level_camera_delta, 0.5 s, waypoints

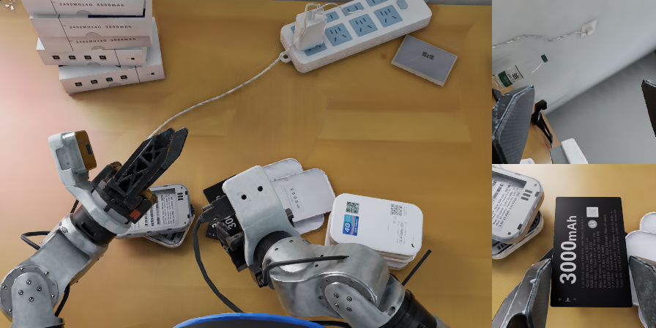R -9 692 254, -37 69 63, 88 3 48, 48. L -76 547 287, 68 -40 62, -3 -85 -52, 66. Camera 739, 0 91 43, 100 0 0

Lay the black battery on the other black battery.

R501508504502502498485 L497501500500499500500
